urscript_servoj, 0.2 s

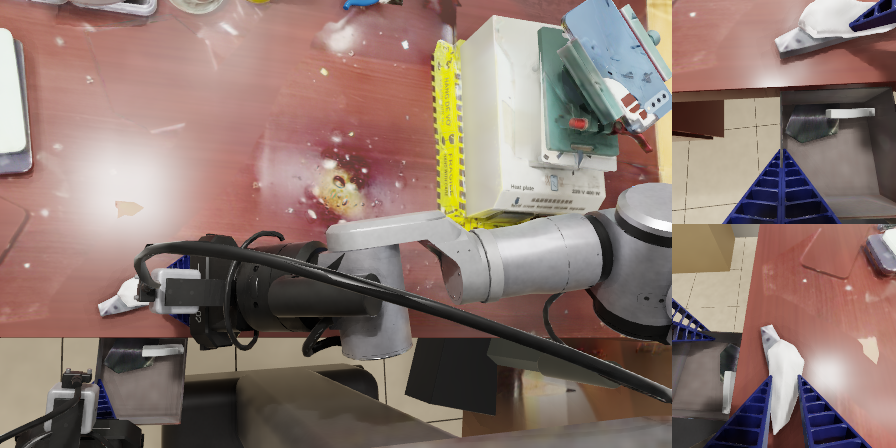R joints -52 -13 88 -91 -31 36 -77, 175 212 23, 1 71 -71, 100 -1 0, 26. L joints 59 26 -13 -112 15 4 92, 64 285 -26, 62 -6 -78, -9 -100 0, 2. Camera 154 199 710, 14 -29 -95, -4 -96 28
servoj([-0.9092, -0.2279, 1.5349, -1.5880, -0.5418, 0.6369, -1.3512]) # right
rq_move(190) # right
servoj([1.0284, 0.4611, -0.2352, -1.9602, 0.2589, 0.0647, 1.6016]) # left
rq_move(250) # left

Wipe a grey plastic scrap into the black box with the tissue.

servoj([-0.8758, -0.2445, 1.5398, -1.6302, -0.5017, 0.6582, -1.3331]) # right
rq_move(216) # right
rq_move(255) # left
